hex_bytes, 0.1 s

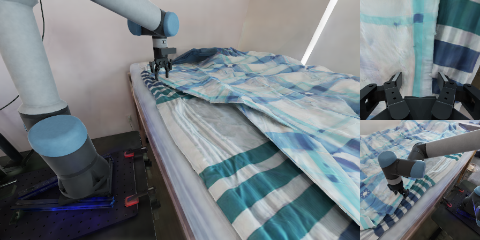R -101 240 793, 0 100 0, -77 0 -64, 59. Camera 466, 1 57 82, 100 -1 0

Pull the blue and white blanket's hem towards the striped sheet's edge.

7FF7FE7E780F7FC7FE5A3
